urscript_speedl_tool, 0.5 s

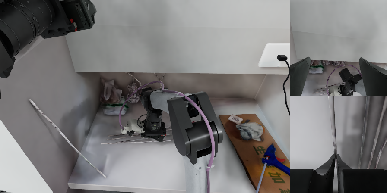R 62 673 501, -5 100 1, -10 -1 99, 4. L -149 118 404, 14 -6 99, 97 -21 -15, 87. Camera 720, 0 65 76, 100 0 0

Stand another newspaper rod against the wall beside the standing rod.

speedl(in_tool([0.137, -0.067, -0.170, -0.28, 0.63, 0.25]), a=5) # right
rq_move(255) # right
speedl(in_tool([0.000, 0.000, 0.000, 0.00, 0.00, 0.00]), a=5) # left
rq_move(0) # left
